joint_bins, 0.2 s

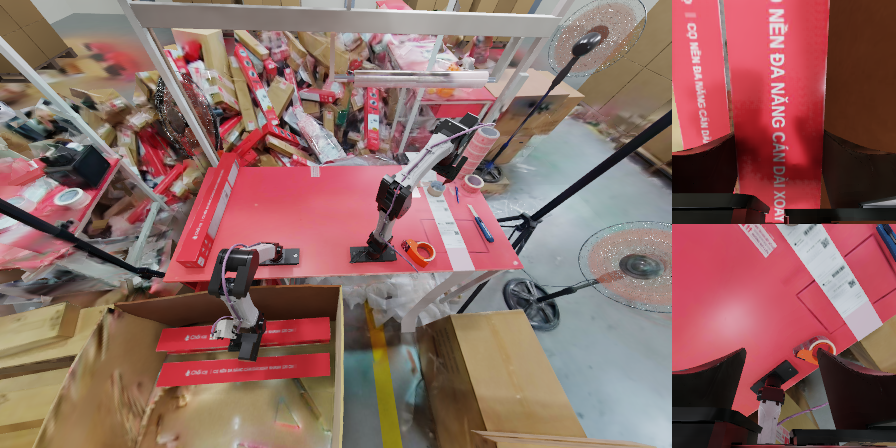R joints -52 85 111 -86 -6 -9, 181 -432 325, 38 -33 -86, -65 -76 0, 87. L joints 174 123 49 -12 37 81, -291 328 -98, 1 61 -79, 100 1 2, 79. Camera -415 1 902, 55 -6 -83, -5 -100 3

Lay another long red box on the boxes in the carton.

128 128 128 128 128 128 255 128 129 129 128 128 128 111
